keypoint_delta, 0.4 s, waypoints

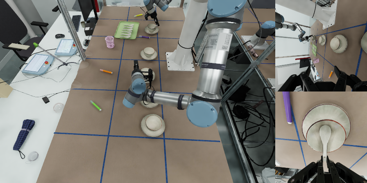R 249 927 1634, 51 86 -2, -2 4 100, 16. L -13 745 727, -7 45 89, 4 89 -45, 87. Camera 1016, 0 82 57, 100 0 0

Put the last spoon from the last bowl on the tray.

R486389505499501520497501487 L500500500500504498500496502
